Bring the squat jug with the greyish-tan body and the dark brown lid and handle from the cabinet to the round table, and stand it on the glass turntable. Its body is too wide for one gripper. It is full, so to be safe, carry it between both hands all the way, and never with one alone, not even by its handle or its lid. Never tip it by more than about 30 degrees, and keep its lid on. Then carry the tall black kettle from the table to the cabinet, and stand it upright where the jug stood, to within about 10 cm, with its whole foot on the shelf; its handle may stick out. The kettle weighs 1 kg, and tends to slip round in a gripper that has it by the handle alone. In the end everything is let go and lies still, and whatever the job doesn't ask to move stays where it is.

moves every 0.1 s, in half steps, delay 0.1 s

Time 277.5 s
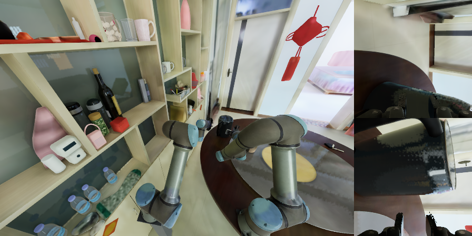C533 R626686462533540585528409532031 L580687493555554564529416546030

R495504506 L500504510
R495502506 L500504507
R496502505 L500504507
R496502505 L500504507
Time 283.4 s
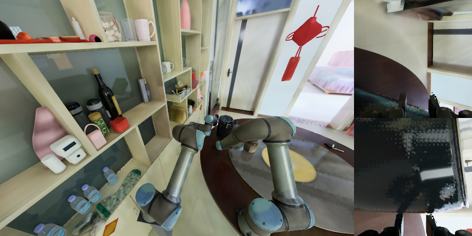C533 R637691487533540585528409532031 L602691513554554565529416546030

R496500502 L508500493
R496500502 L508500493
L506500495
R496500502 L508500493500502500500
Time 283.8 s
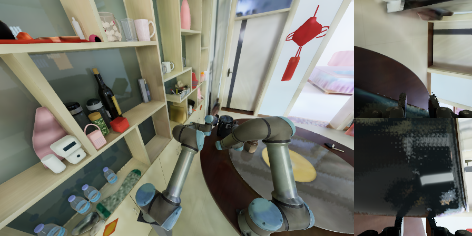C533 R637691487533540585528409532031 L602691513554554565529416546030

R496500502 L509500492
R493500502 L510500490
R493500502 L510500490
R492500504 L513500490500504497500
R490500503 L514500488
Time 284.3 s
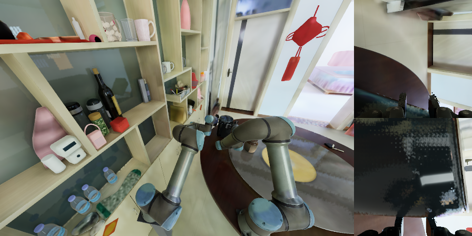C533 R637691487534540585528409531031 L602691513554554565529416546030

R489500504502496501500 L515500486
R488500503 L513500485
R488500503 L514500488
R488500503 L515500486
